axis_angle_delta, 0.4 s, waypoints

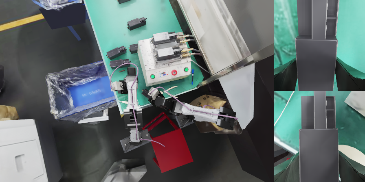R 238 -2 85, 65 34 -68, 46 -89 0, 50. L 379 139 53, 10 41 -91, 97 -23 0, 50. Camera 172 147 1117, 15 -6 -99, -39 -92 0

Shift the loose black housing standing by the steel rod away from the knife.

right position: 0.0 0.0 0.0; gripper: 0.7
left position: 1.5 -0.9 2.9; rotation: -0.13 -0.49 -0.86 4.7; gripper: 0.9
